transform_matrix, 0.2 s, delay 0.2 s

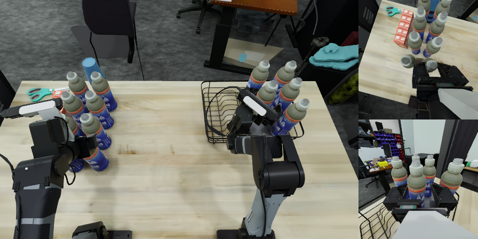R 491 -369 174, 67 -75 1, -75 -67 0, 87. L 288 307 212, 62 14 -78, 23 -97 1, 42. Camera -2 -5 848, 50 -2 -86, -1 -100 1
right matrix: -0.010 -0.745 0.667 0.491 0.007 -0.667 -0.745 -0.369 1.000 -0.003 0.012 0.174; gripper: 0.087
left matrix: 0.752 0.234 0.616 0.288 0.188 -0.972 0.139 0.307 0.631 0.011 -0.775 0.212; gripper: 0.042

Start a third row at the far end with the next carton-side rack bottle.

right matrix: -0.002 -0.717 0.697 0.498 0.007 -0.697 -0.717 -0.364 1.000 0.004 0.006 0.171; gripper: 0.038
left matrix: 0.762 0.242 0.601 0.287 0.200 -0.970 0.138 0.307 0.616 0.015 -0.788 0.205; gripper: 0.068
